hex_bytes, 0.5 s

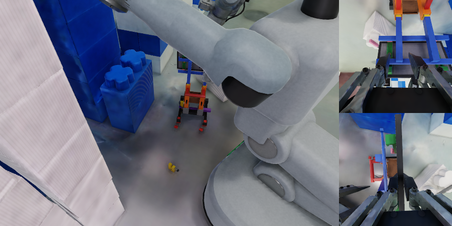R 147 568 898, -25 95 17, 16 -13 98, 11. L 178 598 815, 11 70 70, -99 0 16, 37. Camera 1000, 0 75 67, 100 0 0

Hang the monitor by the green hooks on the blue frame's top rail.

80374E7EB7E78047E8FFF8008008008008008009EE
